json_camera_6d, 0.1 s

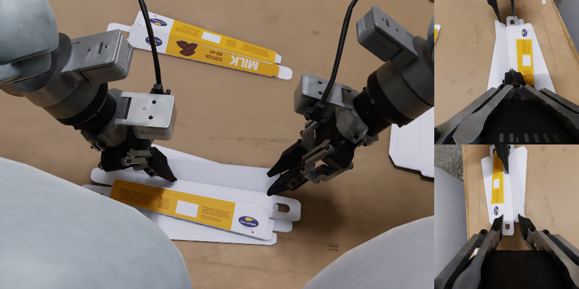R 70 44 939, -67 54 52, 9 -63 77, 30. L -57 41 942, 49 51 71, -14 85 -51, 0. Camera 844, 18 -49 -85
{"right": {"position": [0.070, 0.044, 0.939], "rotation": [-0.739, -0.559, -0.376, 0.088, -0.634, 0.769], "gripper": 0.030}, "left": {"position": [-0.057, 0.041, 0.942], "rotation": [0.862, -0.150, -0.484, -0.141, 0.847, -0.513], "gripper": 0.000}}

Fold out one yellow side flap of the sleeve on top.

{"right": {"position": [0.059, 0.049, 0.950], "rotation": [-0.737, -0.559, -0.379, 0.086, -0.634, 0.769], "gripper": 0.030}, "left": {"position": [-0.060, 0.042, 0.944], "rotation": [0.865, -0.151, -0.479, -0.137, 0.847, -0.513], "gripper": 0.000}}
